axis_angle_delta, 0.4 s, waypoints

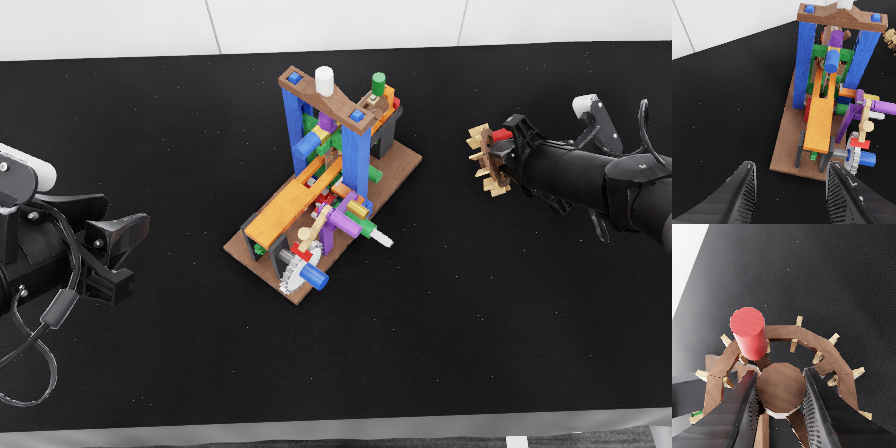R 418 -228 88, 68 33 -66, -44 -54 -72, 23. L 232 184 295, 68 -38 -63, -48 -88 2, 38. Camera 2 -3 704, 47 0 -88, -4 -100 -2

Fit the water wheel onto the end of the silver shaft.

right position: -3.3 3.3 0.2; rotation: 0.76 0.42 -0.50 28.9; gripper: 0.0
left position: 0.0 0.0 0.0; rotation: 0.72 -0.15 0.67 0.1; gripper: 3.8
